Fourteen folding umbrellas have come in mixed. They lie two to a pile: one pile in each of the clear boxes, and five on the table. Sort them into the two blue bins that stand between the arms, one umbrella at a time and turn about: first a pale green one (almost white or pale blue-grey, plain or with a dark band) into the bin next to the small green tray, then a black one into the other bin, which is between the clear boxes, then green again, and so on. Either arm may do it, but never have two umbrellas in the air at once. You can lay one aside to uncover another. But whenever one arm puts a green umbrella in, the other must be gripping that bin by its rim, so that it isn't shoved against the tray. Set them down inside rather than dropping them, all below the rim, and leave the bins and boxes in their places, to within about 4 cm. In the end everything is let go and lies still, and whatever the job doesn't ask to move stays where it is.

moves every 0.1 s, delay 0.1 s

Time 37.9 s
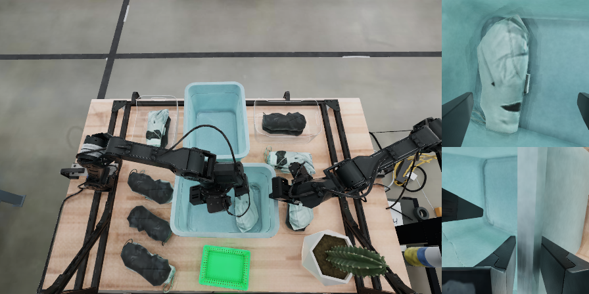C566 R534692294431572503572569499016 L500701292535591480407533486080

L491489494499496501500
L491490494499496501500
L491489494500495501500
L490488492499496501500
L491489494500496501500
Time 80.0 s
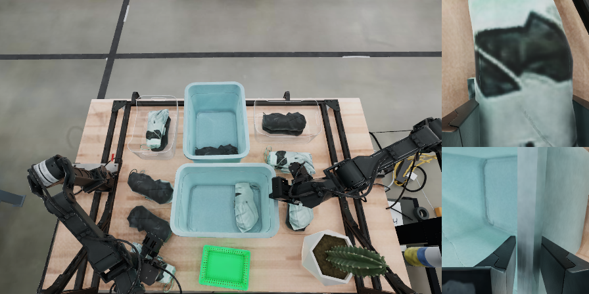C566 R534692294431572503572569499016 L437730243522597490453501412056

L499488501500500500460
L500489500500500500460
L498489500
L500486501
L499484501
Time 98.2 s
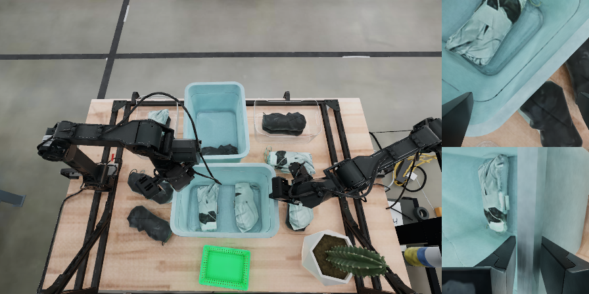C566 R534692294431572503572569499016 L460682302507598483427494432080

L486499503501495500500
L487502504501495501500
L487505504501495501500
L486505502501495500500
L486505503501495500500
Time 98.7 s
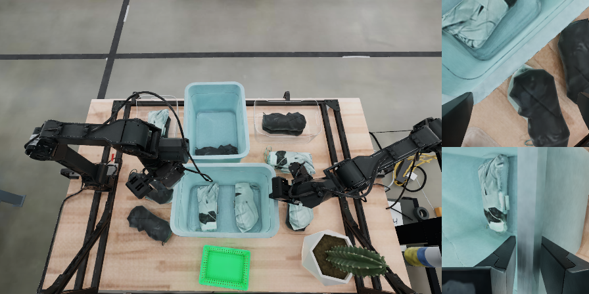C566 R534692294431572503572569499016 L453683304509599486433495426080

L487505503501495500500
L486505503501495501500
L486505503501495501500
L487505503501496500500
L489507503501496500500
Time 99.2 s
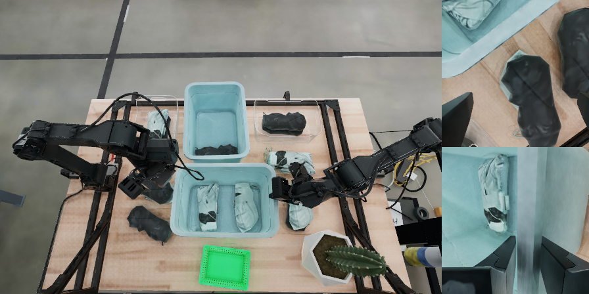C566 R534692294431572503572569499016 L446685306509599489439497421080

L489509503501495500500
L489510503501495501500
L489510502501495501500
L490511502501495500500
L489511503501496500500
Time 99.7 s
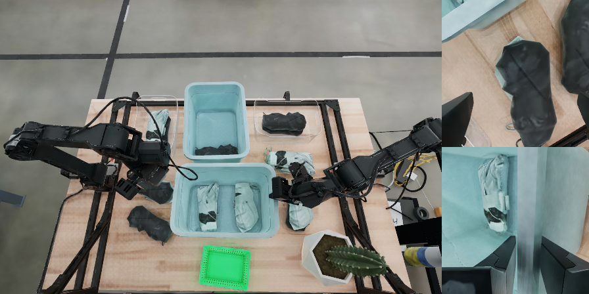C566 R534692294431572503572569499016 L441689307510599491446498416080

L490510502501496501500
L492508502500497501500
L493507502500497500500
L494507502501497500500
L493508501501497500500
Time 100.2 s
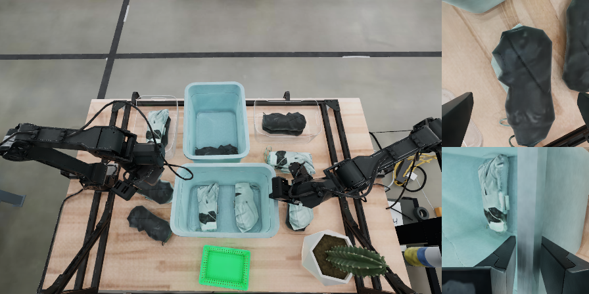C566 R534692294431572503572569499016 L437693308510599493451498413080

L494506502501497500500
L495506501500497501500
L495505501
L495506500500498500500
L496505501
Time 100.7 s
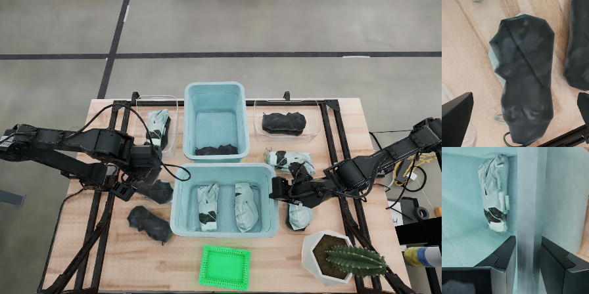C566 R534692294431572503572569499016 L434696309510599494455499411080

L497504501500498500500
L496505501
L498503501
L498502500501499500500
L497503500
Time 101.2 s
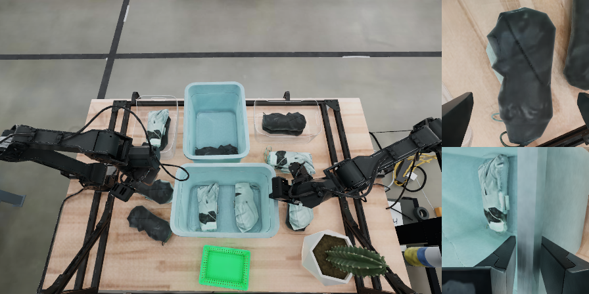C566 R534692294431572503572569499016 L433698309509599495456499410080

L497503501500498500500
L497504501
L497505501500498500500
L497504500
L496504501
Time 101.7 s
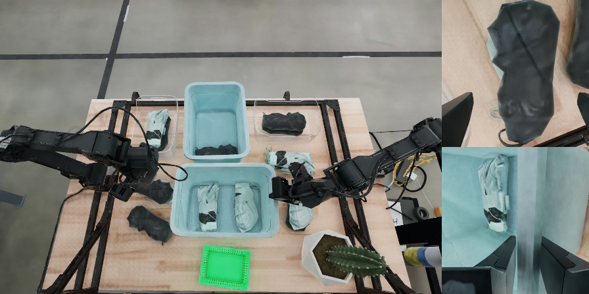C566 R534692294431572503572569499016 L431700310510599496459500409080

L498503501501499500500
L499501500
hold
hold
hold
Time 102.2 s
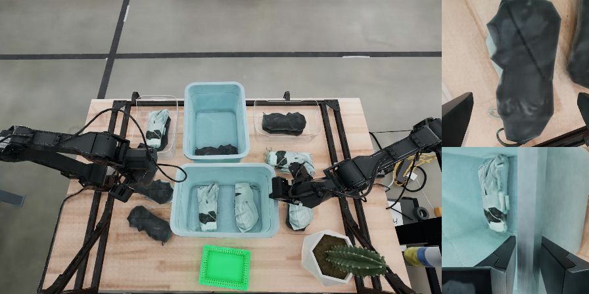C566 R534692294431572503572569499016 L431700310510599497460501408080

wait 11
L500506499
L501512499
L502516499
L502515499499500500500
L501515499
L501513500
